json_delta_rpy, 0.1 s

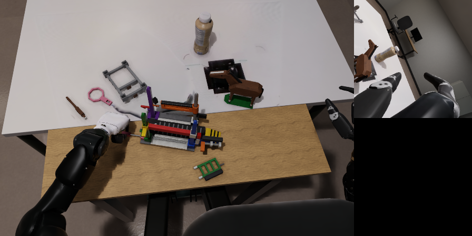R 426 -341 316, 85 52 -1, 25 -39 89, 35, tips -1 89 172, -2 142 179, -14 100 120, -32 100 120, -50 102 118. L 491 208 25, -5 -19 -98, 97 -24 0, 10, tips -1 105 161, -4 137 172, 7 102 116, 26 106 115, 44 111 111. Camera 117 64 872, 44 -3 -90, -8 -100 0

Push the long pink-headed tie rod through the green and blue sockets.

{"right": {"grip": 0.39}, "left": {"position": {"x": -0.8, "y": -2.7, "z": 0.1}, "grip": 0.00}}
